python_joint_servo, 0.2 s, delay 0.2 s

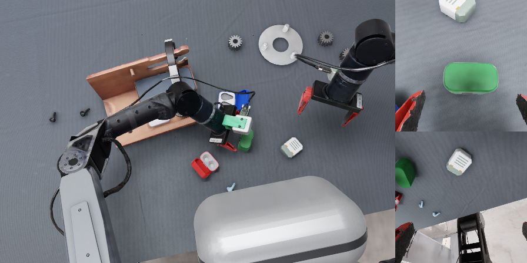R joints 41 126 -64 20 -88 92, 338 -256 204, -32 19 -93, -49 -87 -1, 98. L joints -19 168 -95 -12 56 57, 371 -74 61, -34 -58 -74, -87 49 1, 81. Camera 165 84 1024, 24 -5 -97, -21 -98 0
right.servo_j([0.711, 2.202, -1.117, 0.356, -1.541, 1.609])
right.gripper.move(0.098)
left.servo_j([-0.326, 2.941, -1.662, -0.208, 0.983, 1.003])
left.gripper.move(0.081)

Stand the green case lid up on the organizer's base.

right.gripper.move(0.099)
left.servo_j([-0.289, 2.966, -1.691, -0.169, 0.967, 1.005])
left.gripper.move(0.080)
